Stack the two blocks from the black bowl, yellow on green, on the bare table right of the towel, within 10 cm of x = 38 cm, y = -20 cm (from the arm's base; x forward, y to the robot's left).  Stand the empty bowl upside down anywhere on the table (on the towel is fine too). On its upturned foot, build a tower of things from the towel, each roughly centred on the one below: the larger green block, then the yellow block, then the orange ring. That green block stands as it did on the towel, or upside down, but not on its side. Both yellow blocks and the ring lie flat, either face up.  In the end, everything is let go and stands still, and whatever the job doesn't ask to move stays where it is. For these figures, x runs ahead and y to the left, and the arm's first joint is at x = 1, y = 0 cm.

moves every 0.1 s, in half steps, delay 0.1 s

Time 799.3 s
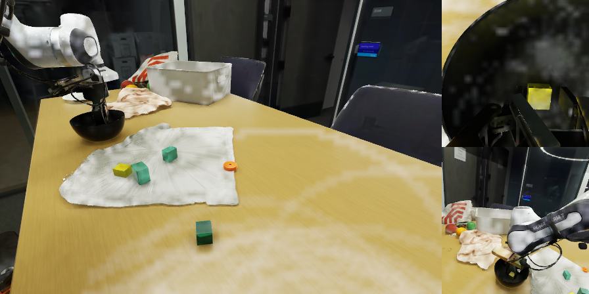C527 R399580437500600500467500595045e407459332

R499500491
R500498494
R500498494
R500498494
R498498493
R498498493
R498498493
R498498493
R498496493
R498496493
R499496496
R499494496
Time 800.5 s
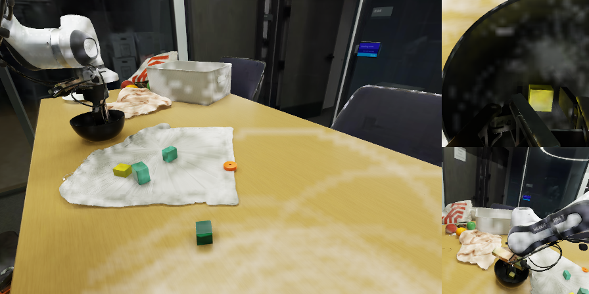C527 R399581437500600500467500594045e407459332

R499494496
R499494496
R499494496500500500460
R499494496500500500460
R499494496500502500460
R499494496500502500470
R499494496500502500475
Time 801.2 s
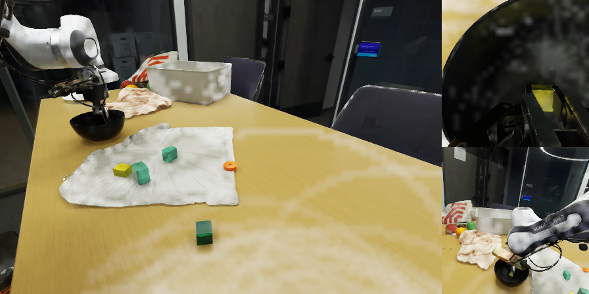C527 R399581437500600500467500594025e408459332

R499494496500502500475
R499494496500502500475
R499494496
R499494496
R499496496
hold
R498494499
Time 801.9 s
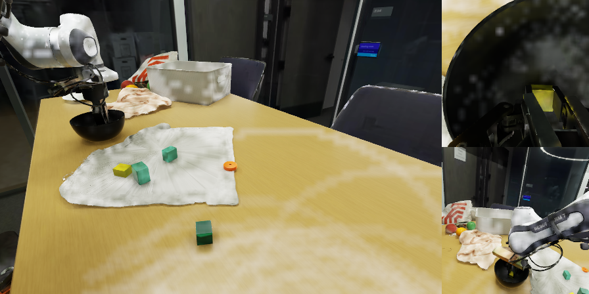C527 R399580436500600500467500594025e408458331

R497488501
R497464501
R496444499
R497410497
R498384493
